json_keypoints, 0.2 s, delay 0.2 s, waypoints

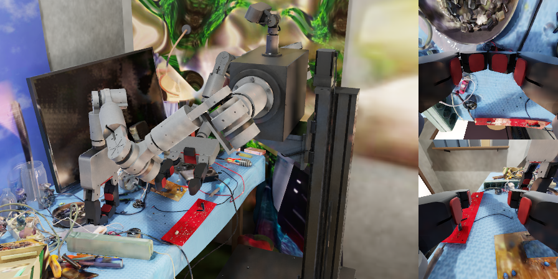R 298 135 94, -7 96 -27, 100 7 0, 106. L 492 313 -7, 1 0 -100, 0 -100 0, 0. Camera -420 1593 866, 35 -87 -34, -93 -37 0
{"right": {"points": [306.6, 19.7, 126.2, 235.1, 130.3, 94.3, 360.8, 139.6, 93.8]}, "left": {"points": [491.4, 313.1, 113.2, 492.4, 303.2, -6.8, 492.4, 323.2, -6.8]}}

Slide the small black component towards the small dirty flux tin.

{"right": {"points": [308.0, 19.0, 124.5, 235.9, 129.6, 93.7, 361.4, 139.7, 93.7]}, "left": {"points": [487.0, 313.0, 113.9, 487.5, 304.1, -6.2, 487.5, 324.1, -6.0]}}
